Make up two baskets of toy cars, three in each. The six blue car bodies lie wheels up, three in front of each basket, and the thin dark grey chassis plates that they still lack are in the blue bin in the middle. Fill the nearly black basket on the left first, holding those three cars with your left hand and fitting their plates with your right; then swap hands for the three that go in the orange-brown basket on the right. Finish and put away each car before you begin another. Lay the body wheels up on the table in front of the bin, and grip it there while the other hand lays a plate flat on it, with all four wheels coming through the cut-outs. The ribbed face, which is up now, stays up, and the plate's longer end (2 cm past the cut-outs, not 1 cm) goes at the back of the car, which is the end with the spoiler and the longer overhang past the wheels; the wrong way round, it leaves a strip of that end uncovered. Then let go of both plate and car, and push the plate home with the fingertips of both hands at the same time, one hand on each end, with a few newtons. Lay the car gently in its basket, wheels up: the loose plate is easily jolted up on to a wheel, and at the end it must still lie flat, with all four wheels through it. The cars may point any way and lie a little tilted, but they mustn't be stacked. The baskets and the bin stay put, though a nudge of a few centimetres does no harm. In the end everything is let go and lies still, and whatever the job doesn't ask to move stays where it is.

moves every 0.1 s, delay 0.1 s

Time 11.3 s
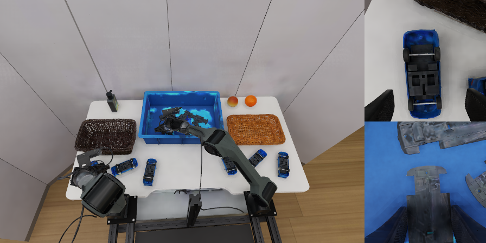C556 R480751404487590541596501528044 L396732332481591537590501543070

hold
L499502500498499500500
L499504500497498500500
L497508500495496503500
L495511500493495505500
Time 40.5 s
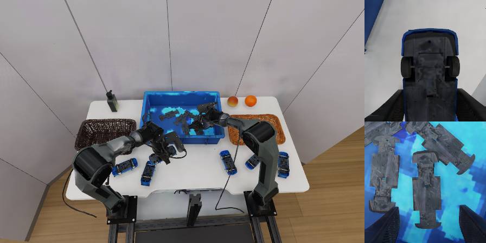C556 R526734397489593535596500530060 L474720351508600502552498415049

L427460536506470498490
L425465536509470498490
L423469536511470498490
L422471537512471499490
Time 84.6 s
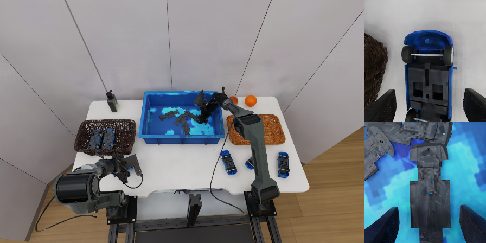C556 R526748421467594511543504590061 L428743344499594535540533414066

R493508506 L499509505
R494503506 L500505502501500501487
R494503505 L500503500500500500487
R494503504 L500502499500500500493
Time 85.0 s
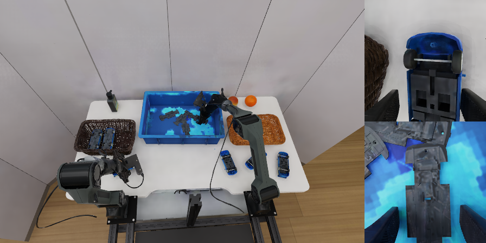C556 R526751422466593512543504590061 L427745346498593537540535415057

R495502503 L500502499
R495502502 L500502499
R495502502 L500502498
R496502502501499500489 L500502499499500500486
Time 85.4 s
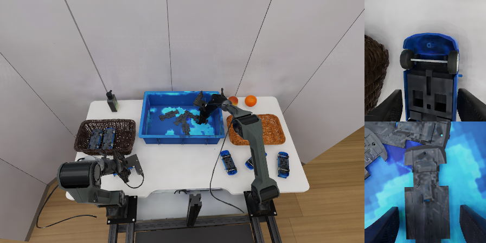C556 R525751422466593513543503590061 L427746346498593537541535416054

R497502501500499500489 L500501499499501500486
R498502500500500500495 L500501499500501500490
R499502498 L500501499500500500491
R500502498 L500501499499500500491
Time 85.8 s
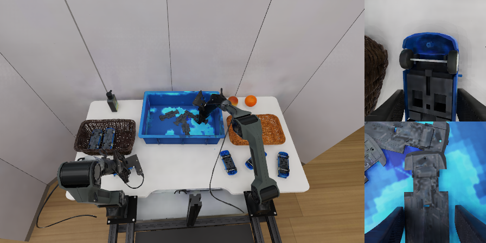C556 R524751423465593514543502590051 L427746346498593537540535415050

R500502498
R501502498499500500484
R501502498499500500484
R501502497499500500492
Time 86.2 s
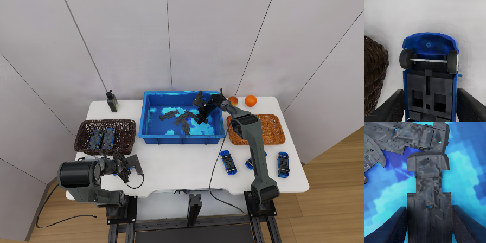C556 R524751423465593514543502590045 L427746346498593537540535415050

R501501498499500500492
R501502498499500500492
R501501498
R501501498
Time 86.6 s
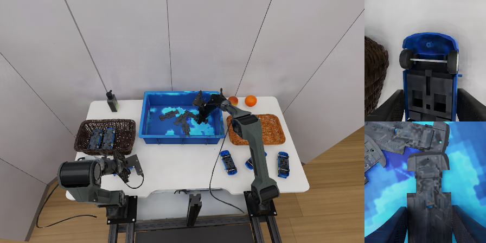C556 R524751423465593514543502590044 L427746346498593537539535415050

R501501498
R501501498
R501501498
R501501499
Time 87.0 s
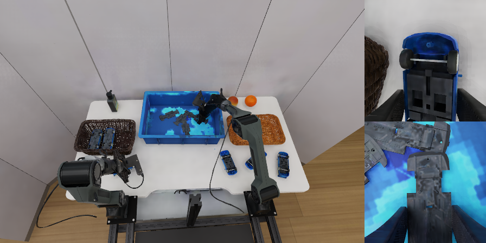C556 R524751423465593514542502591044 L427746346498593537539535415050

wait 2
L503491499503500499490
L506482499505501498490
L527472498503502493490
L546466499501503489490
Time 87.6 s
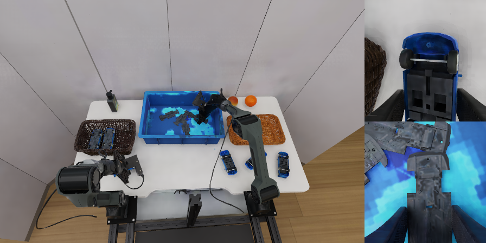C556 R524751423465593514542502591044 L429744344500593537539534414050

L555470500495501492490
L555477501490499497490
L552483502491495505490
L551488502493493511490
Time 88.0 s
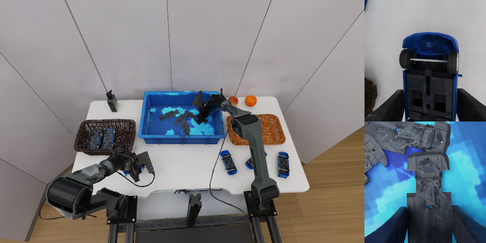C556 R524751423465593514542502591044 L447736342507596527539522411050

L551491501501491516490
L552491502509492519490
L564493501509493516490
L575494500507494511490
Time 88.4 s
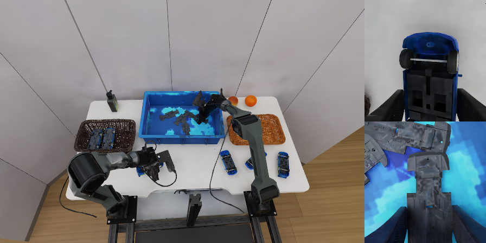C556 R524751423465593514542502591044 L464735342486596523541527413050

L580498498503496506490
L579502496500497504490
L568510495499497502490
L558515495499497501490
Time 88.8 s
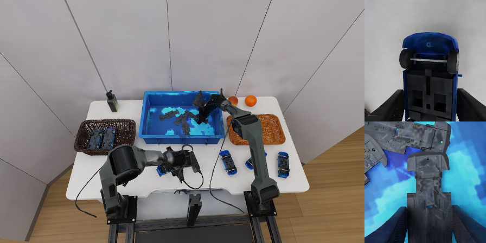C556 R524751423465593514542502591044 L489737342474594524540533415050

L538521497
L524523498
L513518500
L512512502501500496490
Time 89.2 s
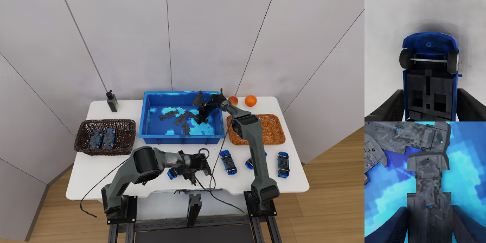C556 R524751423465593514542502591044 L499745340468593521541533415050

R503497497 L513503503502501495490
R505493494 L513500503502501495490
R508482485500498500490 L511500503501501495514
R509471479500496500490 L511500502501501495509
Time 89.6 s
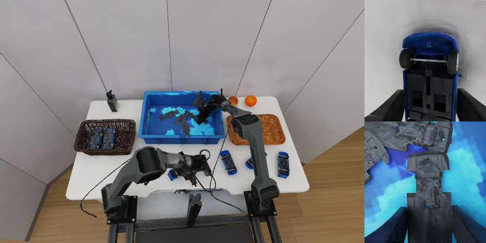C556 R525751421466593513542503591044 L499747340468593521542533416052

R506460477502494501490 L510500502501502496520
R500449478504492502490 L510498503502501496514
R495445478505491502490 L507488502501501495514
R493446476504491502490 L504479501501502494507
